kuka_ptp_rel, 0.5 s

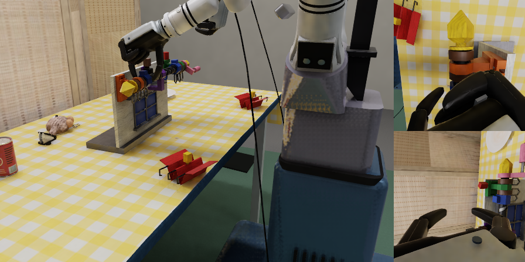R joints 104 -50 43 -96 119 77 81, 364 -87 338, 92 -23 -31, -32 -1 -95, 37, tips -7 70 134, -6 129 141, -14 89 85, -32 88 81, -51 93 79. L joints -88 -83 -34 -112 -34 98 78, 421 115 205, -1 0 -100, 100 4 -1, 44, tips 14 63 135, 15 128 142, 20 86 84, 37 87 77, 55 94 72. Camera -49 878 391, 36 -86 -35, -92 -39 0

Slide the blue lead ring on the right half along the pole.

R: GRIP(44.2)
L: PTP_REL {A1 -1.30, A2 4.39, A3 -3.76, A4 -1.45, A5 -4.55, A6 0.27, A7 2.69}
L: GRIP(49.9)
